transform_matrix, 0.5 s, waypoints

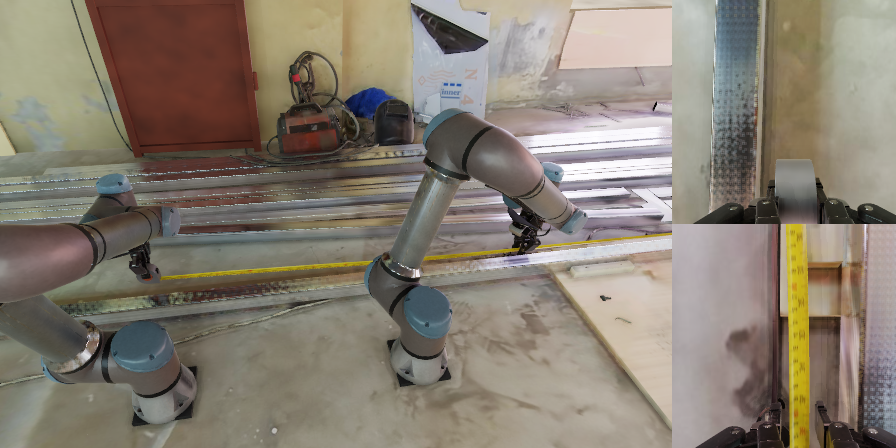R 332 -784 53, 0 4 -100, -100 0 0, 30. L 342 411 120, 0 0 -100, 100 2 0, 28. Camera -620 -10 1003, 77 -12 -62, -15 -99 0
right matrix: 0.001 -1.000 0.002 0.332 -0.999 -0.001 0.037 -0.784 -0.037 -0.002 -0.999 0.053; gripper: 0.030
left matrix: -0.016 1.000 -0.002 0.342 1.000 0.016 -0.002 0.411 -0.002 -0.002 -1.000 0.120; gripper: 0.028

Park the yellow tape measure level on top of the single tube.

right matrix: 0.001 -1.000 0.003 0.333 -0.999 -0.001 0.046 -0.783 -0.046 -0.003 -0.999 0.052; gripper: 0.000
left matrix: -0.015 1.000 -0.002 0.342 1.000 0.015 -0.002 0.411 -0.002 -0.002 -1.000 0.120; gripper: 0.000
